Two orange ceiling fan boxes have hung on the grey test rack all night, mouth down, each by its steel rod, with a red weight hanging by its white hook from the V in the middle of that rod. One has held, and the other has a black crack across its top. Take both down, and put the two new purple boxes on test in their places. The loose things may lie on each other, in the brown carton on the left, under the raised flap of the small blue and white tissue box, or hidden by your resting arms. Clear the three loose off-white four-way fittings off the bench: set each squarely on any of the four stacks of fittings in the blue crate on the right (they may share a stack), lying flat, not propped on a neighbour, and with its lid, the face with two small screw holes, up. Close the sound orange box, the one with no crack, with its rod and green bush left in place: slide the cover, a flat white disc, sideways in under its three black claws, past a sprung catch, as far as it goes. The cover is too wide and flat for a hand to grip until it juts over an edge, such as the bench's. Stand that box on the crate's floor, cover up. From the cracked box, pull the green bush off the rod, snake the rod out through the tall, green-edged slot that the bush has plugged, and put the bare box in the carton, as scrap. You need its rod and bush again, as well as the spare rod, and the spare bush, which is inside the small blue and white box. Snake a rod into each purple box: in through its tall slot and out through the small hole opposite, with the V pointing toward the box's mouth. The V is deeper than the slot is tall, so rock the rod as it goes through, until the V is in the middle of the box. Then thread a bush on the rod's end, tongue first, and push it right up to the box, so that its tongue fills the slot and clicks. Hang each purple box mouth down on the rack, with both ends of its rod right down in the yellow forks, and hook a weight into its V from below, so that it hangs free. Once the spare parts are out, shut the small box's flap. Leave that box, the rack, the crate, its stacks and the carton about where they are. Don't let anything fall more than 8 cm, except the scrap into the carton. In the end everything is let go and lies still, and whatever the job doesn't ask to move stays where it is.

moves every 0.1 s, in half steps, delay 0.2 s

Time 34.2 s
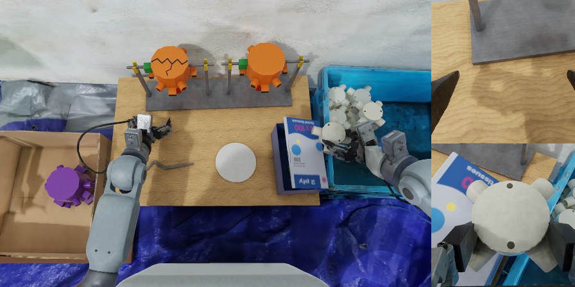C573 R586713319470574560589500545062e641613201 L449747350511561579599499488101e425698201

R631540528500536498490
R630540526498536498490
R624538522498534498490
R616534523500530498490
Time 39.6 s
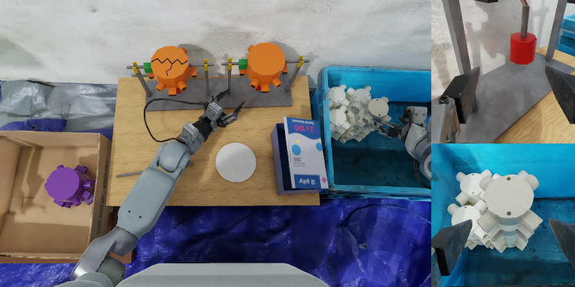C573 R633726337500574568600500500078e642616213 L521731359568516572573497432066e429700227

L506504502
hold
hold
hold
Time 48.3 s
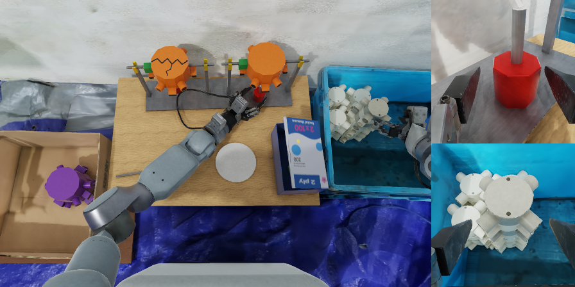C573 R633726337500574568600500500078e642616213 L540747369570519569571499429065e434691257

L462486457
L456480445
L455474443
L466442449504492496481
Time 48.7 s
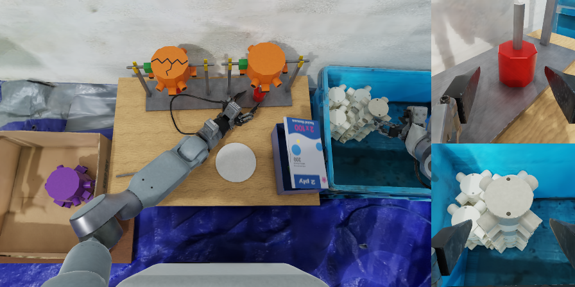C573 R633726337500574568600500500078e642616213 L533746363569520569571499429065e425691252

L474414454504484496481
L496380454506480494486
L501364462507478493500
L507368463507480491500
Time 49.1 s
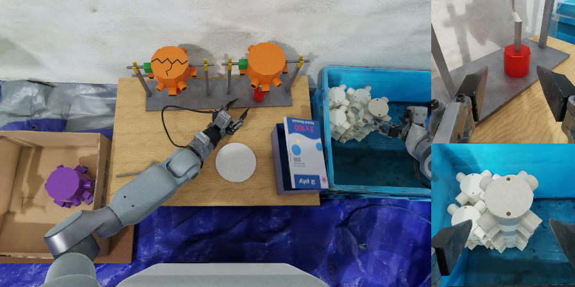C573 R633726337500574568600500500078e642616213 L524736354563519576577500436048e413691242

L501382468506480494500
L502418478504486496500
L505442486504492496500
L502474494
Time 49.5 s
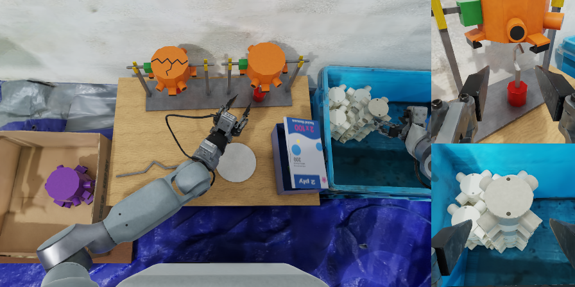C573 R633726337500574568600500500078e642616213 L524714349551514585586500449046e410691235

L504488498
L500496500
L500496502
L502496500
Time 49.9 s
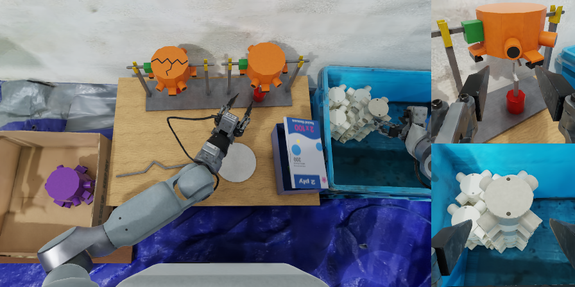C573 R633726337500574568600500500078e642616213 L524709347549513586587500451046e410692234

L502496500
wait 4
L505500508
L507500513
L516502531
L526506544502500498500
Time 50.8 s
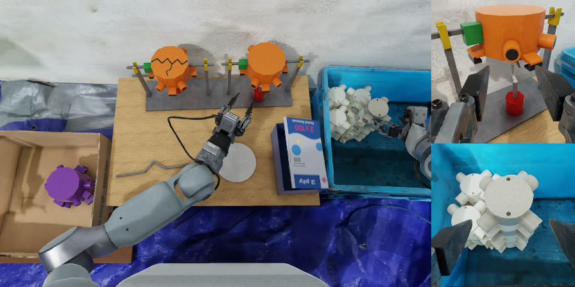C573 R633726337500574568600500500078e642616213 L525708348549513586587500451046e412692234

L526506546
L519510541
L515506537
L515506535
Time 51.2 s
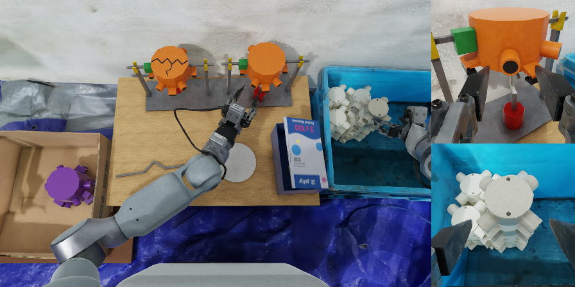C573 R633726337500574568600500500078e642616213 L530709355549511587587499451046e417693239

L510504527
L508504519
L503502512500502500460
L500502506500502500460
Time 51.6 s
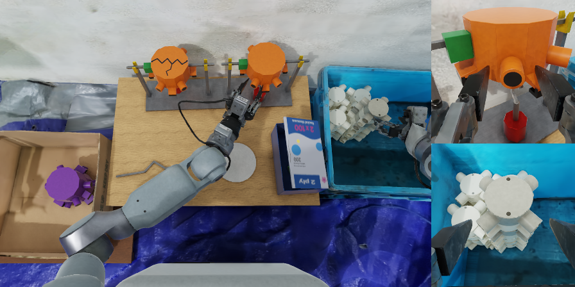C573 R633726337500574568600500500078e642616213 L532710360549511587587499451046e421694243

L498502504500500500466
L496502502500500500478
L496502502500500500478
L498502502500500500478
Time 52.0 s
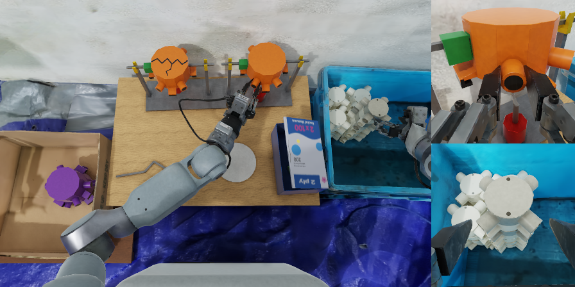C573 R633726337500574568600500500078e642616213 L533710361549511586587499450023e422694244

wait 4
L500492500
L500484500
L500466500
L500450500
L502436502
L504430502
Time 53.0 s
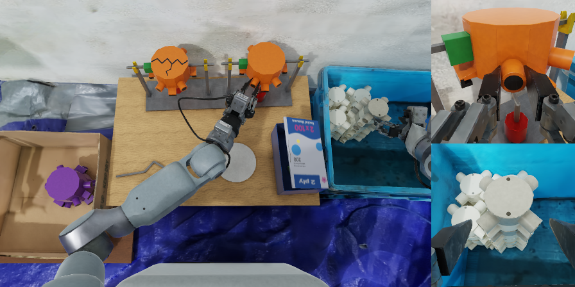C573 R633726337500574568600500500078e642616213 L532708361549513586587500451023e421693244

L504438502
L504448500
L502466500
L502476502
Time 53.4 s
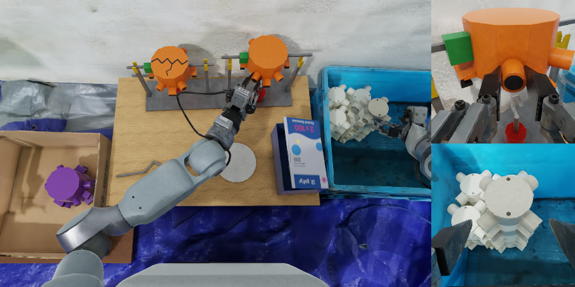C573 R633726337500574568600500500078e642616213 L532700361549513586587499450023e420692245

L500482502
L502482502
L502482502
L502482502
L502486502
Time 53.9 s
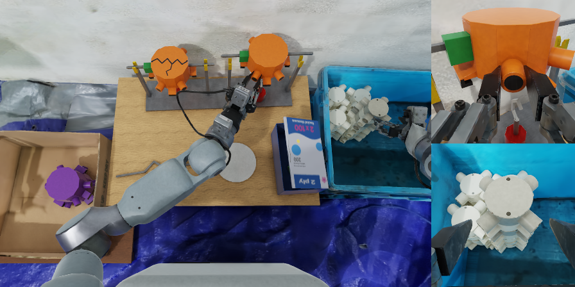C573 R633726337500574568600500500078e642616213 L532699361549513586587499450023e420692245

L502490500
L502494500
L502496500
hold
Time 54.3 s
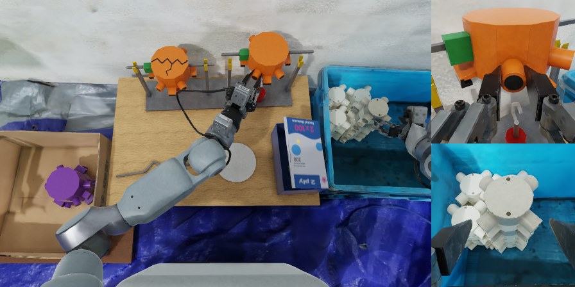C573 R633726337500574568600500500078e642616213 L532697361549512586587499450023e420692245

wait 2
L498494498502502506490
L498490496505504510490
L493480491510512521490
L493474485515518533490
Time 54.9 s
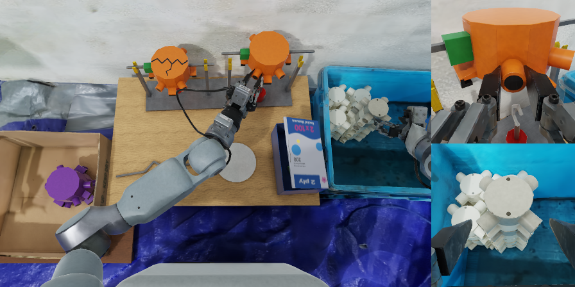C573 R633726337500574568600500500078e642616213 L532696361549512586587502450023e419691246

L489460483519520539490
L490456481519522541490
L488456481519522543490
L488456481521522542490
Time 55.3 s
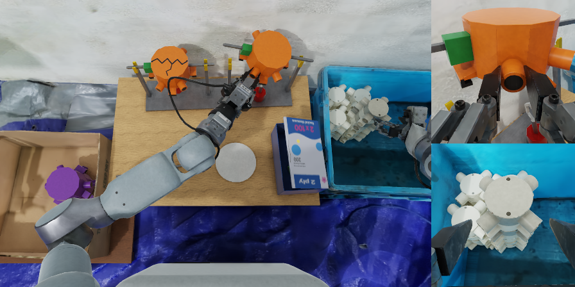C573 R633726337500574568600500500078e642616213 L530691359557515581577527442023e409684251

L488456481521522542490
L486458481521522542490
L487460483523522540490
L487462483523522540490
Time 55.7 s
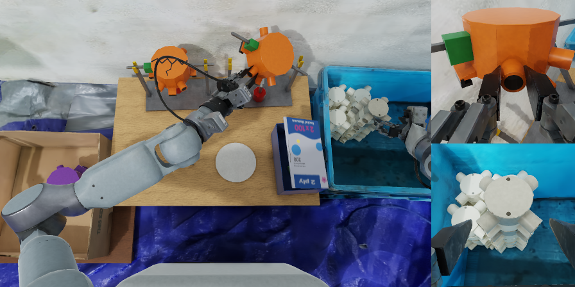C573 R633726337500574568600500500078e642616213 L528683355563522574554556437023e398671259

L485470483523522540490
L483468485523522538490
L483472485523524536490
L483474485525526536490
